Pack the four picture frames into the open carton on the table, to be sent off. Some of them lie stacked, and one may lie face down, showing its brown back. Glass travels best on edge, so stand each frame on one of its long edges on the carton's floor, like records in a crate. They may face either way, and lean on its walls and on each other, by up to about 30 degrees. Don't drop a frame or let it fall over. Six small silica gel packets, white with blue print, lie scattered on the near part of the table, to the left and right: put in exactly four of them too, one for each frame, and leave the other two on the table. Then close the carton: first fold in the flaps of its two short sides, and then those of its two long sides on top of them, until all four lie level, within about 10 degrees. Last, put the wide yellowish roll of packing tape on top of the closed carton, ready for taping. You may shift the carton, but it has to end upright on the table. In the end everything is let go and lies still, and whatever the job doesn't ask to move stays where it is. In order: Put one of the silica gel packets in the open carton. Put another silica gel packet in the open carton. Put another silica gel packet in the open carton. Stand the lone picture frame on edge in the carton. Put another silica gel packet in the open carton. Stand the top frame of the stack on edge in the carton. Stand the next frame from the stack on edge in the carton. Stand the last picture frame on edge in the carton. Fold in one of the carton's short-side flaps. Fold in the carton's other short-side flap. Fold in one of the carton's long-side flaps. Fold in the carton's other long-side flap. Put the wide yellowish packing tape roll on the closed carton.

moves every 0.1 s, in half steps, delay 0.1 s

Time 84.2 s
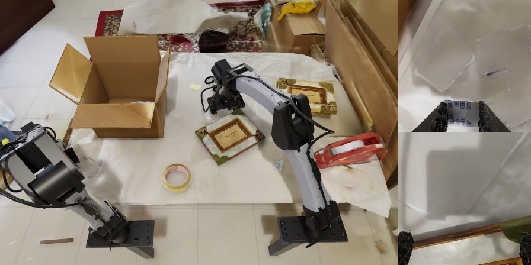C557 R520703410489597521593503537089 L380706342494600508580500560026

R507546535510460497500 L496482502
R506538526508478501500 L498486500
R508528517506490503500 L500494498
R511526511504496504500
R509514513504498504500
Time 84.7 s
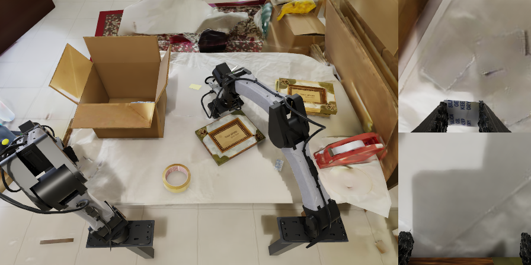C557 R521711411489598519586500551089 L379704343492599510580500560026

R508504517507498505500
R506496522509498505500
R506496522509498505500
R506496520507498505500
R508498517506500503500
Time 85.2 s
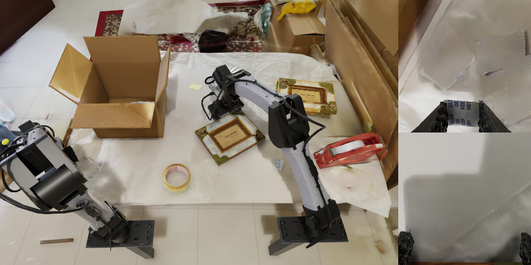C557 R521712411488597519586500551089 L379704343492599510580500560026

R507498515504500504500
R507498511
R507498507
R506498503
hold
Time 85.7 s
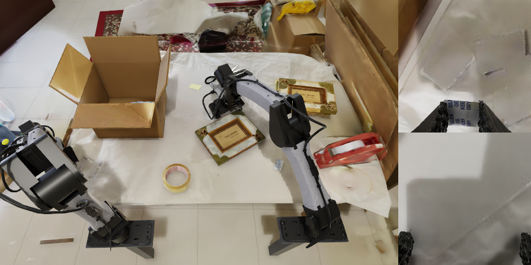C557 R522712413487597521586500551089 L379704343492599510580500560026

hold
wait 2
R502494496 L502490500
R504488496502500502500 L504480498502498500500
R513488485500502500500 L496434504506490497500
R520488474500506500500 L485390511510482495500
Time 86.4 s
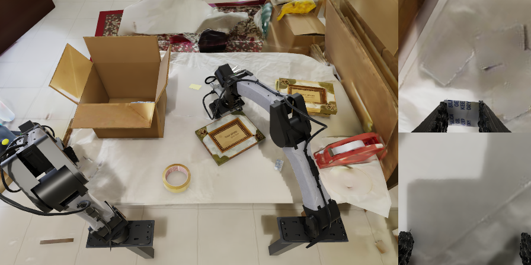C557 R522712413486596522585500552089 L380702341493599509580500560026

R532488459494516497500 L475348532516474495500
R539488446487526493500 L476328544518466494500
R543490438483532491500 L496332551517460490500
R544492430479536490500 L515342555515456487500
R547494421477538488500 L540366571515454485500
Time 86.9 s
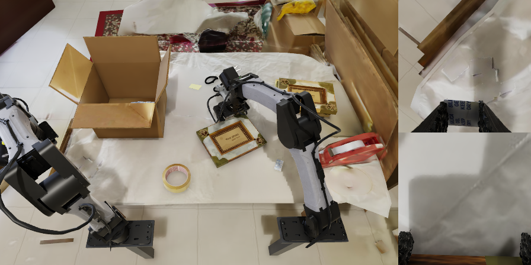C557 R527710406488597521590502543089 L374666351485596522567493574026

R551496417475538488500 L556388587515452485500
R552498411473540486500 L578418603515448485500
R554496409473538486500 L587434615517446488500
R552494409471538487500 L590466627517444492500
R552492409471538489500 L583486637518442496500
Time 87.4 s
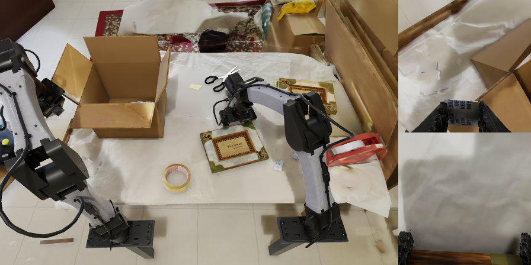C557 R534711395493599512597503524089 L392646372486593533550478584026

R548492411473540490500 L572518648518440498500
R546488412475540490500 L562536657522440502500
R542486414479540492500 L552564658526442504500
R541486416483540493500 L545574665533444505500
R538486414488540495500 L536594659537448507500
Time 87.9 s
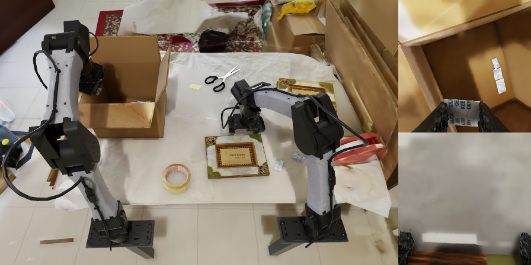C557 R542711383498600504600502502089 L412654397480592534527472592026

R533484419492538497500 L532618652537450505500
R524484432494534499500 L522642637532456503500
R517482444498530498500 L516650631534462503500
R510484457498524498500 L498648615532468503500
R507484461498520498500 L487642602528474503500
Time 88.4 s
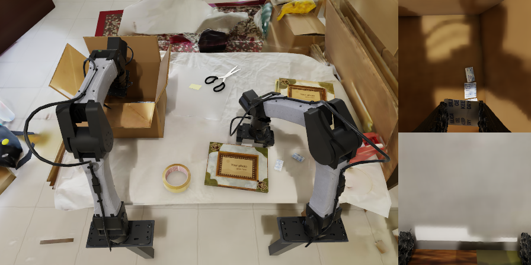C557 R549711370500600500599500484090 L420682415473589537507464593026

R503484472498514498500 L478624586524482504500
R502486474498510498500 L475610575520488504500
R500486482498508498500 L473592559516490505500
R499486484 L472580551512492505500
R497488486 L473562539510492505500
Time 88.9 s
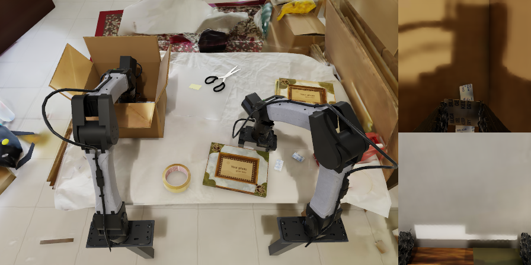C557 R550711367500600500598500479090 L419701423472587540502459591026

R497486486 L475552530507494505500
R497486488 L480540524507494505500
R497486488 L484534522505496506500
R497486488 L484532520505496506500
R497488488 L483532518503496506500
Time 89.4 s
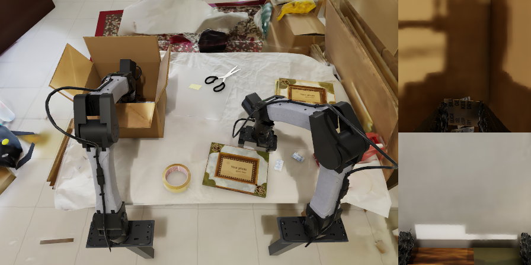C557 R550710367500600500597500476090 L418704424472586541501457590026

R497492490 L485532515503496506500
R499496494 L485534515503496506500
L485526513503496506500
L489512509502496504500
L493498507
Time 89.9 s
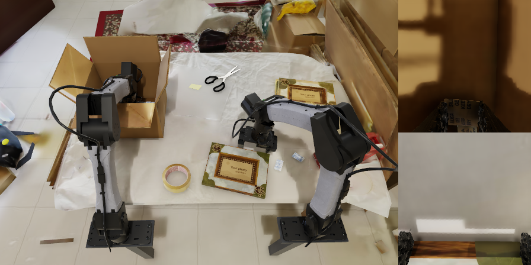C557 R549709366500600499597500476090 L417708426470586541501457590026

L494498505
hold
hold
hold
hold
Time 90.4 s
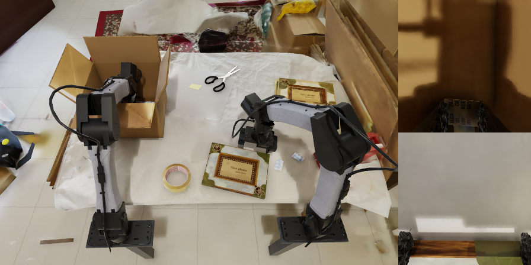C557 R549709365500600498597499476090 L416708426469585541501457590026

hold
R498500504
R498500504 L500496502
R498500504
R498500504 L500496502
R498500504
R498500504
R498500504
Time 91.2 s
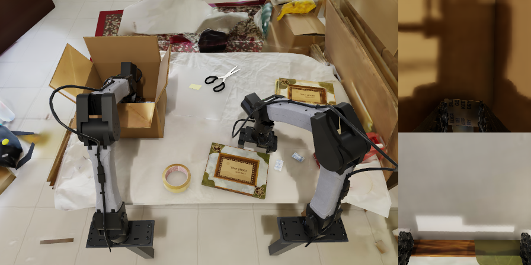C557 R549709365500600498597499476090 L416708426469585542500456590026

R498500504
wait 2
R500502502502498502491 L502500500500500500515
R500502502502500500491 L500500500500500500515
R500502502502500500494 L500500500500500500510
L501504494
L501504494
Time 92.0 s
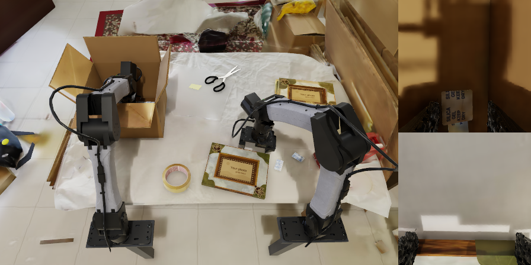C557 R549709365500600498597499477081 L416708427469585542500455589040

L501504494
L501504494
L501504492
L503496486496500500500
L504486480494500501500
L513456469492500499500
L522422458492502499500
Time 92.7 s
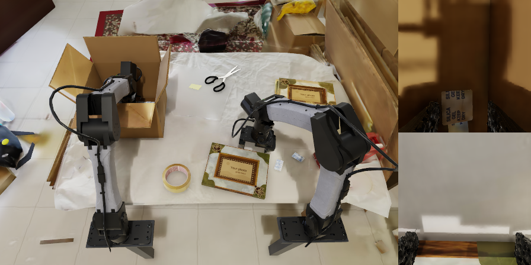C557 R549709366500600499597500477081 L416708427469585542500456590040

L539374444493506495500
L555326447503510490500
R501500494500504500500 L576294453515516483500
R501500490500508500500 L588288454520520478500
R504498476500516500500 L595302441522526474500
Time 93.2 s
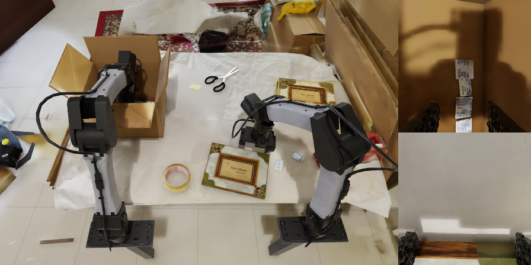C557 R549709366500600499597500476081 L423683418474586543502456590040

R506498459500522500500 L600320429520528472500
R509498443498528500500 L605338414521532470500
R510500435496532500500 L610348404525534470500
R510500433496534500500 L612368384527536469500
R508502433496536500500 L613392367527536469500
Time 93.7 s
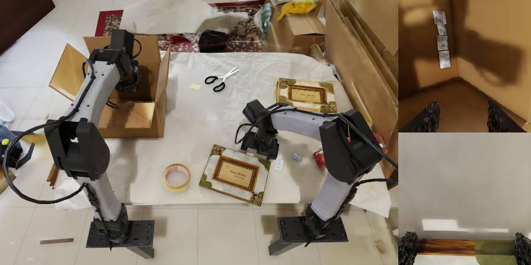C557 R551709356500600501593501463081 L440652403494580559510441580040

R506502433494536501500 L612420359527536469500
R506502431494536499500 L612434359529536469500
R504504431494536499500 L612450365533536469500
R502504430494536499500 L613456369537534467500
R502504436492532499500 L611474374537532467500
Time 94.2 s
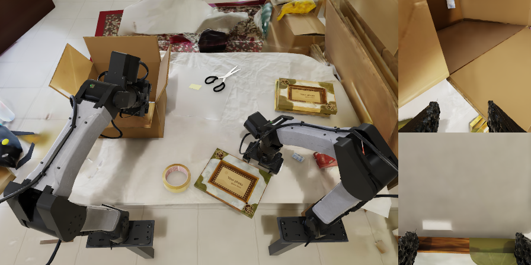C557 R551708344500600502585501447081 L460645372518572567518431570040

R501502444492530501500 L608484378539530466500
R502502452492524501500 L598502387539526468500
R502502456492520499500 L589512392539522466500
R501504464492514499500 L583520396537520465500
R503504470492510499500 L581522400537520461500
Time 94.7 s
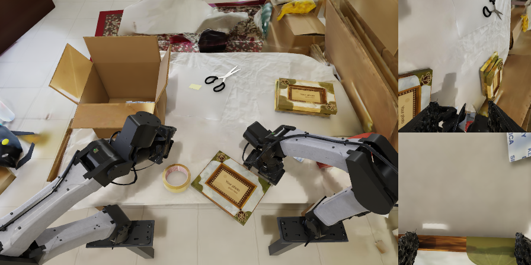C557 R550708338499600503578503437081 L480655342545558568526419552040

R506504475492506499500 L582524402534520457500
R506504479492504499500 L584524402530520453500
R504504482492504499500 L585526398526520450500
R504504482490504499500 L587524396521520446500
R504504482490504497500 L584528402515520446500
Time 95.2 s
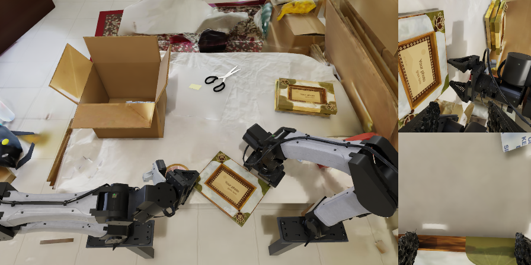C557 R550708337499600503577503436081 L497672316569541560526409531040

R505504484492502497500 L582530406509520449500
R505504486492502497500 L573522423504518451500
R505504488494500499500 L570512431500518452500
R505504490494500499500 L562506448500516458500
R503504490494500499500 L556510457501516462500
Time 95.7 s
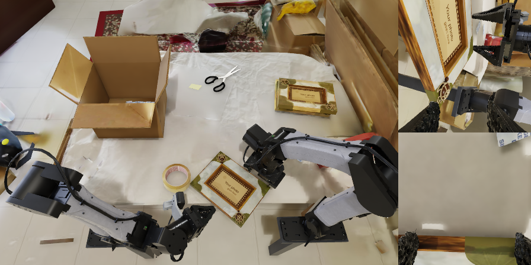C557 R550708336499600502576502435081 L508694300579534551527406521040

R503504492 L546518476502510474500
R503502494 L539528490505506486500
R504502498 L534516499503502490500
L532510503504500496500
L534494501501500492500
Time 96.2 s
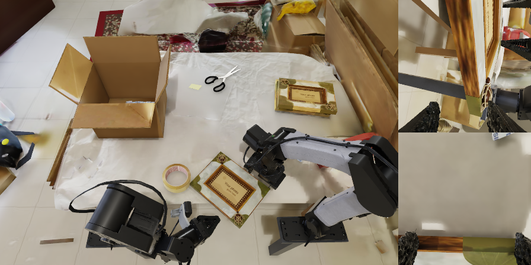C557 R551708335499600500576500435081 L511709300578536552532407517040

L528490499501502492500
L520488496501504494500
L518484494501504494500
R500500504 L517480492501504492500
R500500504 L517480492501506492500
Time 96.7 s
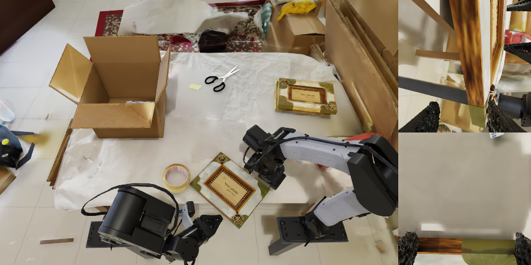C557 R551709334500600499576499435081 L512710300577535553531407517040

R500500504 L515482493501506492500
R500500504 L515482493501506494500
L513486493499504494500
L511490493
L508492495
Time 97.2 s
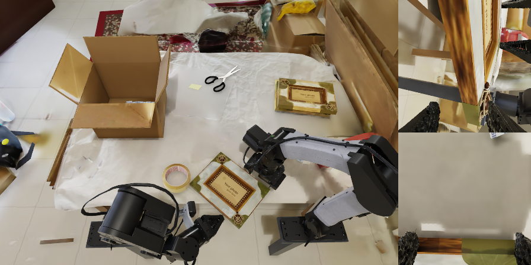C557 R551709334500600499576499435081 L514708300578533553529406516040

L506494495
L504496498
hold
hold
hold
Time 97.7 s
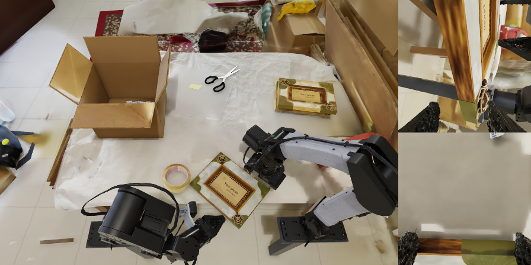C557 R551709334500600499576499435081 L514708300579533552529406516040

hold
hold
R501496506 L500496504500498498521
R505490510 L501494508500496498521
R514476521502496498500 L502490520500492496510
R525462534504494498500 L505486530499490494500
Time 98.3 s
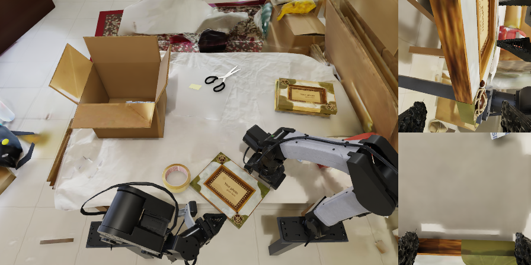C557 R552709334500600498577498436081 L515707301579532553527405517060

R537438553507486493500 L505488538499486494500
R546422564511476489500 L508490539500486496500
R554412569515466483500 L509492533500488496500
R562412567514462477500 L509498531500488498500
R561418557514462477500 L504502522500492500500
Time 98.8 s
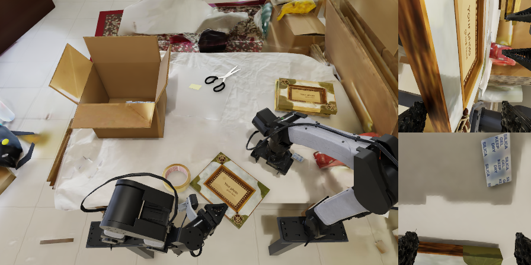C557 R558697346504600502584498445081 L516705308574530560522404520060

R559426549512466477500 L503506516500494502500
R549444536510474479500 L499508512
R539454529509480483500 L497508512502494504500
R526468520507488487500 L493508511502494504500
R518474517507494491500 L493510511502494504500
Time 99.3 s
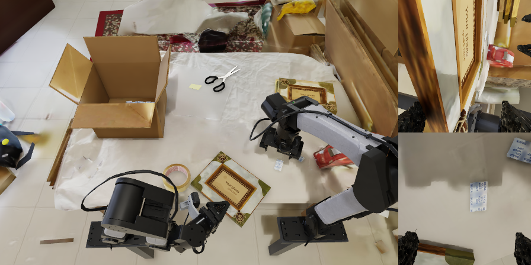C557 R565689351511599506591492459081 L518704309575529560521404521060

R514480517507498493500 L493508511502494504500
R512480517510500495500 L493510511502494504500
R510480517510502495500 L493508511502494504500
R510480517510502495500 L493508511502494504500
R507482515510502497500 L493508511502494504500
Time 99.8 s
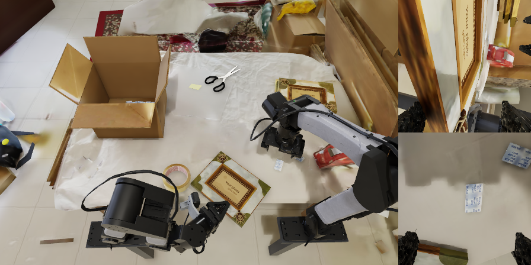C557 R566688352513599507592491461081 L518704309575529560521404521060

R507488511506502497500 L493508511502494504500
R505492506 L491508511502494504500
R500494504 L491506511502494504500
L489506511502494504500
L489506511502494504500
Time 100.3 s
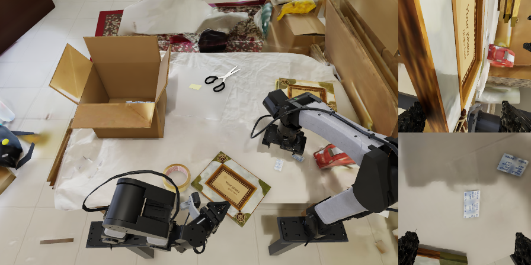C557 R567687353514599509591490460081 L518704309575529560521404521060

L489506511502494504500
R509496509505492491460 L491504511502494502460
R520492522510482481460 L491502509502494502460
R534488543517464462477 L493496509502494500460
R544484562521450448500 L500492496502500498479
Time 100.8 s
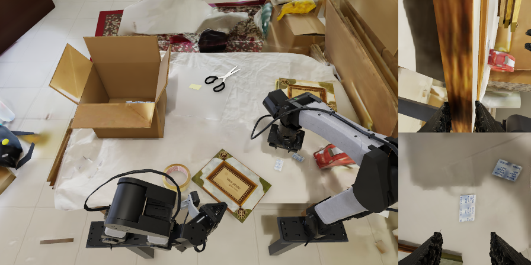C557 R570686355521597512592484465040 L517705311572529562521404521017

R548482582527440437500 L501486492500502496484
R542482593528434431500 L501480492499502494484
R541484595528432427500 L503472492499502490484
R540490593525432425500 L503466492499502488490
R540490589525434425500 L503442492498502480490
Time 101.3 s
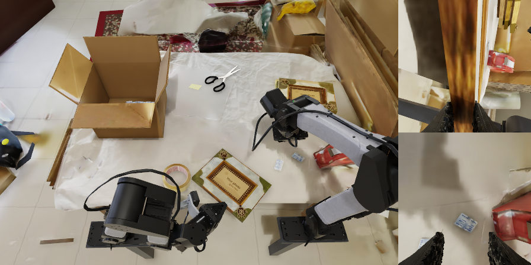C557 R580682368547580537587451496039 L517705311572529562521404521017

R536480591530434429500 L505420493497502470490
R532468587532440437500 L500396498497500468490
R528458586537446442500 L492388503499500470490
R525454582538452448500 L479388514505500484490
R521456576536454453500 L468402523510500499490
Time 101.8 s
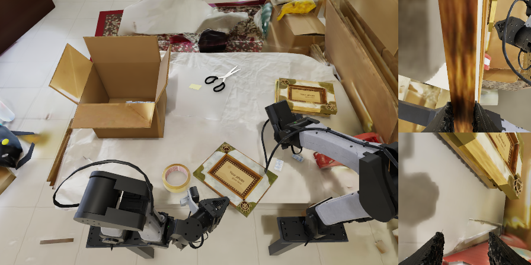C557 R587684378554556563559422520039 L518687312575517563503403523017

R519452573536456455500 L458426528514502517490
R514446571538456458500 L458448524515504529490
R506446570541452460500 L463460517513506537490
R502450568541450460500 L471458513511508537490
R502466564536450459500 L475432512509508531490
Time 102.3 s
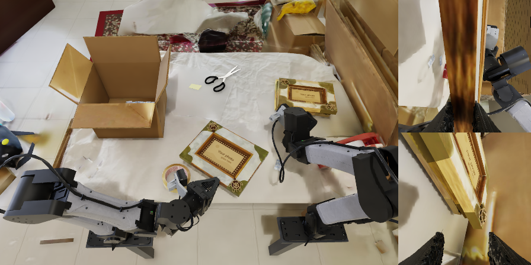C557 R595682387550534580529407522039 L509672322568519570511402516017

R501472560534450457500 L473414514506508526490
R503492556529456465500 L472390519502506518490
R502510550524462472500 L470374521499504512490
R495516537515474485500 L468366521497502508490
R490516525509482493500 L468362521496502504490
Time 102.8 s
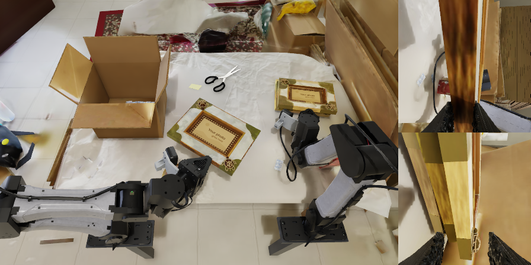C557 R601692395541526587506404526039 L502649331562523575517403516017

R484494520514486499500 L460368524494502501490
R486488519514490501500 L452370526492502499490
R487482517516490503500 L440380529490500501490
R487476517516492503500 L434388530486500501490
R487476515516492503500 L425406533484498503490
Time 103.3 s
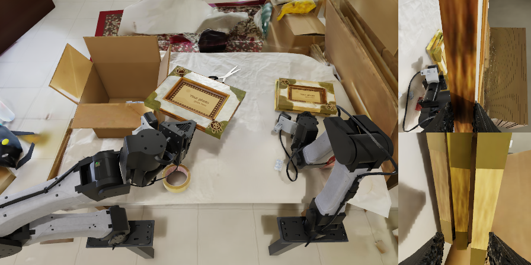C557 R601694396540527588504404528039 L489623343552526581514404522017

R487478513516492503500 L418422531482498506490
R487480513516492503500 L408436528481496510490
R487480513516492503500 L406442525481496510490
R489478511514492503500 L402452523481494512490
R491474509514494503500 L404462523481492512490
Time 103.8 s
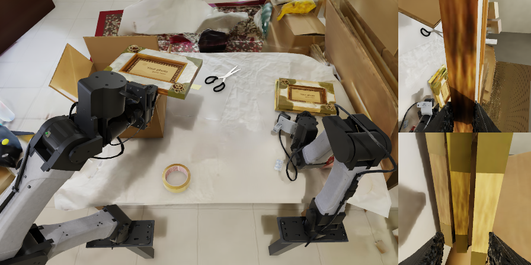C557 R600694397538526589504404526039 L464610357530541586513409538017

R495476507512496503500 L406478526477494510490
R498482504510498501500 L411488532474494506490
R500490502 L428512543467498495490
R502496500 L448530551463502485490
R504504498 L480538550468508477490
